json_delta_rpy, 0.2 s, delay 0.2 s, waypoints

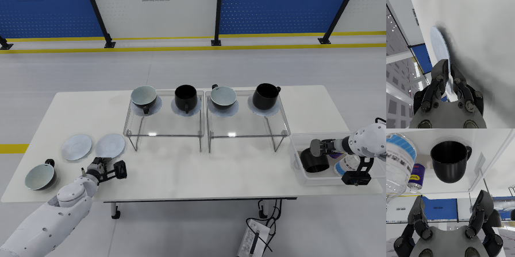R 497 -441 144, 38 -2 -92, 4 100 0, 112. L 539 413 16, 86 -2 -52, -52 0 -86, 4. Camera 157 31 780, 57 1 -82, -1 -100 -2

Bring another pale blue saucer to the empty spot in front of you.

{"right": {"position": {"x": -0.2, "y": -0.6, "z": -0.5}, "rotation": {"roll": -0.1, "pitch": 0.0, "yaw": 0.0}}, "left": {"position": {"x": -1.5, "y": -0.2, "z": 20.3}, "rotation": {"roll": 0.7, "pitch": 0.8, "yaw": -0.3}, "grip": 0.00}}
